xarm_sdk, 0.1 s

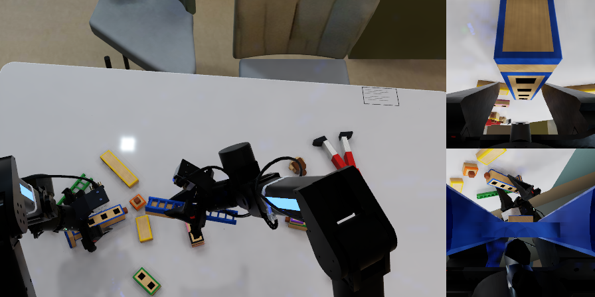R 350 77 195, 1 89 -46, -93 18 33, 31. L 385 261 41, 26 -51 -82, 88 47 -1, 58. Camera 6 -11 1023, 50 -2 -86, -4 -100 1
right.set_servo_cartesian([349.6, 77.3, 195.3, 144.0, 55.7, -131.9])
right.set_gripper_position(318)
left.set_servo_cartesian([385.4, 260.5, 40.9, -179.3, 35.3, 118.2])
left.set_gripper_position(588)

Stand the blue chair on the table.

right.set_servo_cartesian([349.4, 77.5, 195.4, 143.9, 55.7, -131.9])
right.set_gripper_position(0)
left.set_servo_cartesian([388.2, 261.5, 39.9, -179.5, 35.2, 117.8])
left.set_gripper_position(169)
